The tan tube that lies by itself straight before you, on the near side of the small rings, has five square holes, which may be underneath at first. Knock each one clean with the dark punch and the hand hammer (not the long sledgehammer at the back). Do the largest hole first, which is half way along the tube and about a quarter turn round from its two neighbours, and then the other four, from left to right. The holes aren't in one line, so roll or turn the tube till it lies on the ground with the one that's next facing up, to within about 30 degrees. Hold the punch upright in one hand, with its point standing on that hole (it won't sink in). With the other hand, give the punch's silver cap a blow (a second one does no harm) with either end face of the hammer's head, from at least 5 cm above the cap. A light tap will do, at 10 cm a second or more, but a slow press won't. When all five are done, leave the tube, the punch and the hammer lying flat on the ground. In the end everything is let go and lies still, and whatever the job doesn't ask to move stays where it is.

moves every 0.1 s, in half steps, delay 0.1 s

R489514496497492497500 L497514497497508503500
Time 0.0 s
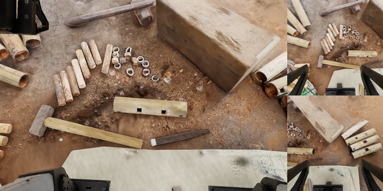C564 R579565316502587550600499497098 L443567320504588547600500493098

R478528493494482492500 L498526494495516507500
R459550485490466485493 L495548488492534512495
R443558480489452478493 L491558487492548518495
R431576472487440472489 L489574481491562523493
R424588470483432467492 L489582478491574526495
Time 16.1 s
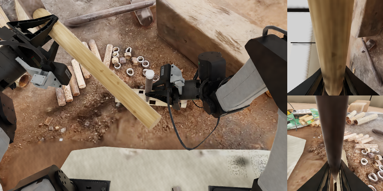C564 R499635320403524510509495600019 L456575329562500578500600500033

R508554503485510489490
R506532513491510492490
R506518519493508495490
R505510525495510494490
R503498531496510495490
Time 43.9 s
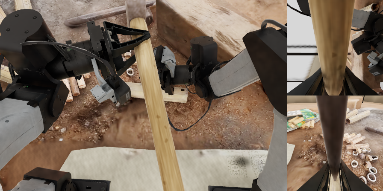C564 R495632333405527516516500599019 L500575317596501529499600500034

R497506497
R497506497
R497506497
R499506498
R499506498
R499506498
R499506498
R500504500
R500506500
R500504500
R500504500
R500504500
R499506496498498501490
R499508493
R500508487
R500508484497496500490
R500510482
R497510479
R498510476499494498490
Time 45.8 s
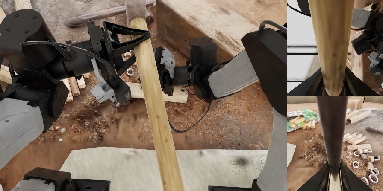C564 R494632331405527515515500599019 L500575317596501529499600500034

R499512477
R501510486
R507500505510504499490
R510480518517502504490
R504466520521500506490
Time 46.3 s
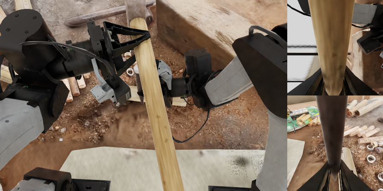C564 R493639323405531508512510599019 L500575317596501529499600500034

R503464521521498506490
R504462523522498507490
R504460526522500507490
R504462526522500507490
R504462526522500507490
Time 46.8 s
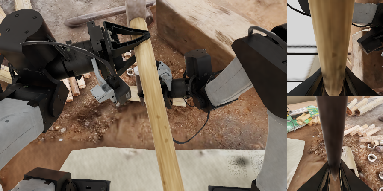C564 R493639323406532508512510599019 L500575317596501529499600500034

R504464523519500507490
R503468519515498505490
R502472514510498505490
R502474514510500505490
R502478514507500505490
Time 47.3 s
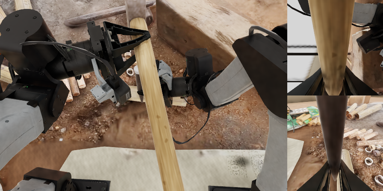C564 R493637324405529509511504599019 L500575317596501529499600500034

R499484511
R499490508
R498494507
R500496506
R500498506
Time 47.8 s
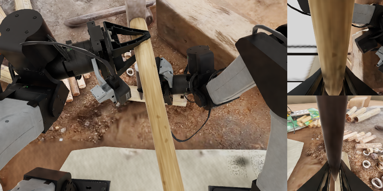C564 R493635325404527509510503599019 L500575317596501529499600500034

R500498506
R500498506
R500498506
R501498504
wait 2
R501504502
R502506499
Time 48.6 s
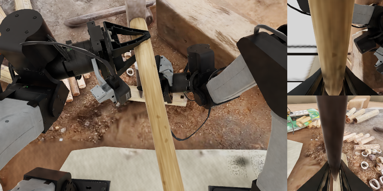C564 R493634325404527510510501599019 L500575317596501529499600500034

R502506499
R502498496
R502490496
R502476496
R500466494
R499474508497502500490
R500486521
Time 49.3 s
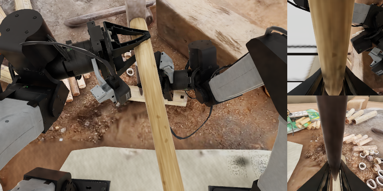C564 R493630326404527511511501599019 L500575317596501529499600500034

R500502531496504498490
R500510531494506500490
R499516517494504500490
R500526503490502498490
R499532496487500498490
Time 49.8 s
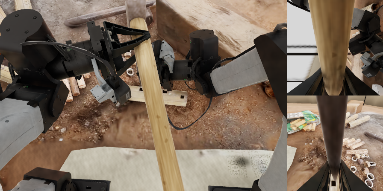C564 R493626332405526515515497599019 L500575317596501529499600500034

R499532496487498498490
R499530493487498498490
R499530493487498498490
R501526492490498498490
R499516493494498500490
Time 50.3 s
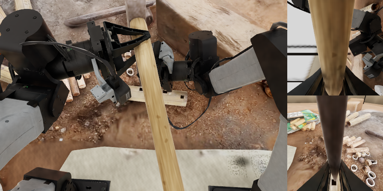C564 R493628333405528515515499599019 L500575317596501529499600500034

R499506496
R499500496
R499498496
R499498496
hold
hold
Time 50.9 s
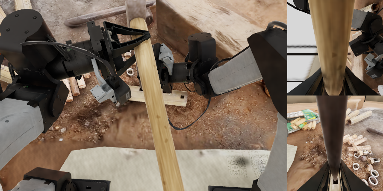C564 R493630332405528514515501599019 L500575317596501529499600500034

hold
hold
R500508497
R500514497
R502518496498500501490
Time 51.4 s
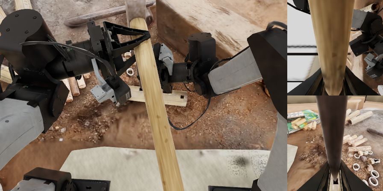C564 R493630332405527513514501599019 L500575317596501529499600500034

R503520495
R503518495
R503516495
R503512495
R505510496
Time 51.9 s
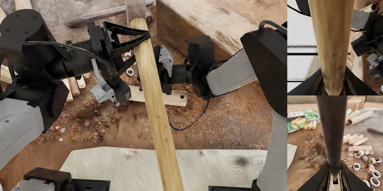C564 R493632332405527513514501599019 L500575317596501529499600500034

R503508495
R503508495
R505508496
R503508495
R503508495
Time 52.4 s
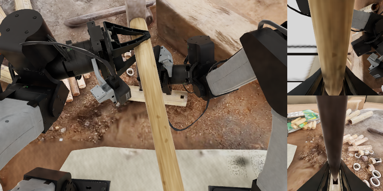C564 R493632332405527513514501599019 L500575317596501529499600500034

R503506495
R502506496
hold
hold
hold
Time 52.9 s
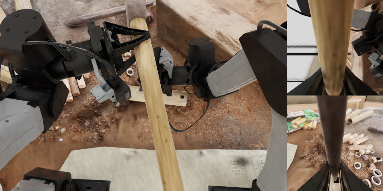C564 R493633331405527513514502599019 L500575317596501529499600500034

R500506500
R500510500 L500500497
R500510500 L500546497
R500508500 L500592500
R500510500 L501636504493500501490
R500508500 L501666510481500503490
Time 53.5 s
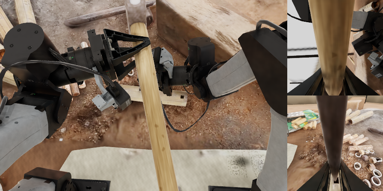C564 R493633332404526513514501599019 L500580316596497527501600509034

R500508500 L499574508479496503490
R500508500 L498476504481496503490
R500508500 L497398503489496499490
R501508502 L499360508
R501498502 L520378512512504495490
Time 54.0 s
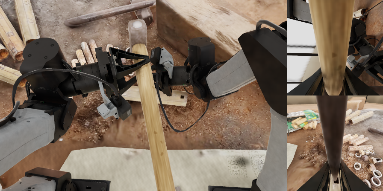C564 R493633331404526513513501599019 L500588315596504527497600493034

R501488502 L538412507517512496490
R504474502 L567460498509524498490
R507458502499504498490 L585482495502530499490
R534452500503510500490 L578484502502526499490
R560450499507514502490 L561476506503520497490
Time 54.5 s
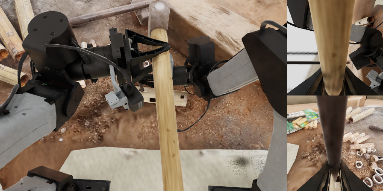C564 R494633331405529512514505599019 L511578312599502514498600498034

R585458498510518502490 L534472513506510498490
R592462497513518502490 L519470516506504498490
R573470496515512503490 L510472515506500498490
R551476496517506504490 L510476515506500498490
R524474498518500503490 L509476513
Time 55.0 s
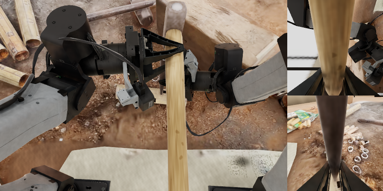C564 R511633330408530525528508595019 L516578312600502508498600498034

R511474498515498503490 L509476513
R503474500514498501490 L506480513
R503474500514498501490 L505490509
R504474502511498501490 L502500506
R504474502511498501490
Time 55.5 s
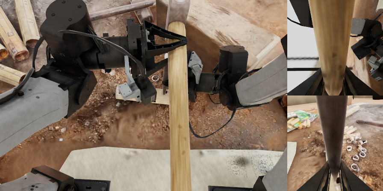C564 R512633329408529526529507596019 L517575313600501508499600501034

R503474503511498501490
R500476503510498502490
R496482501507498502490
R497490500
R497494500
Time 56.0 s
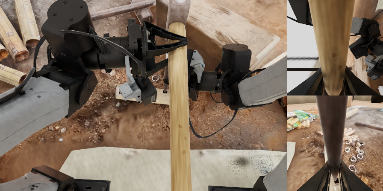C564 R513630329408528527529503596019 L517575313600501507499600500034

R497494500
R497494500
R497496500
hold
hold
hold
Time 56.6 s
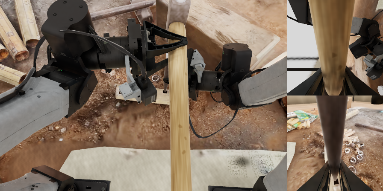C564 R513630329408527527529502596019 L517575313600501507499600500034

hold
R502506499
R504512499
R504518499
R506524498
R506530498494502500490
R506536498493502498490
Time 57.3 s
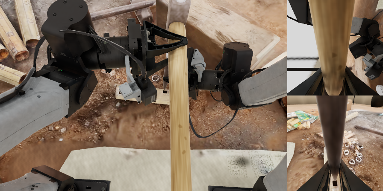C564 R513628330407525527528498596019 L517575313600501507499600500034

R506538495490502498490
R506534495490502498490
R506530495490502498490
R506528495492502499490
R506528495492502499490
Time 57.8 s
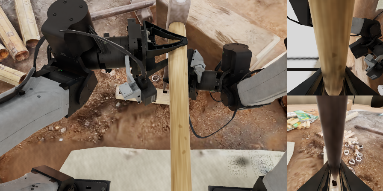C564 R513630330407525527528499596019 L517575313600501507499600500034

R505522496493502498490
R503512497
R503506500
R503506500
R502504499
R500504500
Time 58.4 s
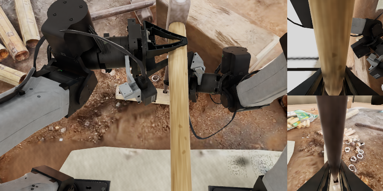C564 R514632329407526527528501596019 L517575313600501507499600500034

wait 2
R500504500
R500506500 L500502500
R500506500 L500548503
R500506500 L500594503
R500506500 L499648498490500503490
R500506500 L497692490474500509490
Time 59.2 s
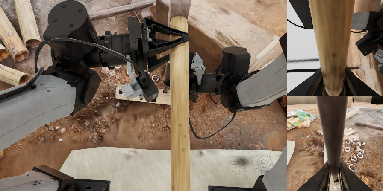C564 R514633329407527527528501596019 L518576315600495507504599512034

R500506500 L494606484472500511490
R500506500 L492500481477500510490
R500506500 L490404479493500501490
R501506502 L493366482
R500496503 L508390482509506495490
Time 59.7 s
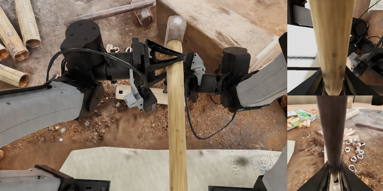C564 R514633329407526527528501596019 L517586315600503508497600496034

R500488503 L522434476509510495490
R501474502 L542482469504516499490
R503462503 L557508465497522503490
R520458499500506500490 L552508474497520503490
R536454496507510502490 L540508485497514503490
